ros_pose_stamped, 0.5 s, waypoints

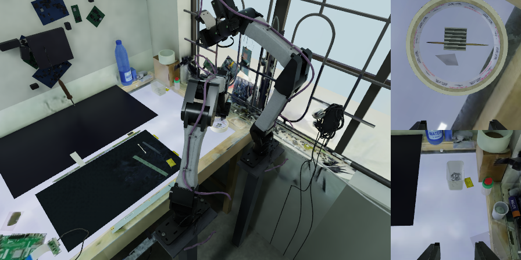R 368 -220 406, 81 0 -58, 1 -100 1, 20. L 230 -203 98, 14 -26 -96, -88 -48 0, 34. Camera -330 493 856, 52 -51 -69, -70 -72 0
right_pose: {position: {x: 0.3683, y: -0.2202, z: 0.4064}, orientation: {x: 0.889, y: 0.005, z: 0.458, w: 0.001}}
right_gripper: {position: 0.0196}
left_pose: {position: {x: 0.2302, y: -0.2025, z: 0.0981}, orientation: {x: 0.851, y: -0.504, z: 0.128, w: 0.078}}
left_gripper: {position: 0.0336}

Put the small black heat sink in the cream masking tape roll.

right_pose: {position: {x: 0.3682, y: -0.2202, z: 0.4066}, orientation: {x: 0.889, y: 0.004, z: 0.458, w: 0.001}}
right_gripper: {position: 0.0198}
left_pose: {position: {x: 0.2272, y: -0.1990, z: 0.1114}, orientation: {x: 0.849, y: -0.503, z: 0.137, w: 0.083}}
left_gripper: {position: 0.0335}
